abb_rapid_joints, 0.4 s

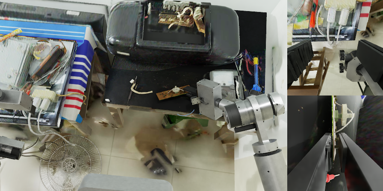R joints -124 -86 74 -91 130 -51 -42, 525 -180 34, 45 63 -64, 67 24 71, 10. L joints 8 65 -92 -112 -38 148 -41, 355 441 168, 1 -2 -100, -1 -100 2, 72. Camera 131 -26 1155, 30 3 -95, 9 -100 0
T_ROB_R: MoveAbsJ [-124.3,-85.9,74.0,-90.6,129.9,-51.0,-42.2], vmax, fine, tool0;
T_ROB_R: g_MoveTo 10.0;
T_ROB_L: MoveAbsJ [8.2,64.6,-91.7,-111.8,-37.5,147.6,-40.7], vmax, fine, tool0;
T_ROB_L: g_MoveTo 72.0;

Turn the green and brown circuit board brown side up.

T_ROB_R: MoveAbsJ [-124.4,-85.7,74.0,-92.9,131.2,-52.7,-44.6], vmax, fine, tool0;
T_ROB_R: g_MoveTo 26.9;
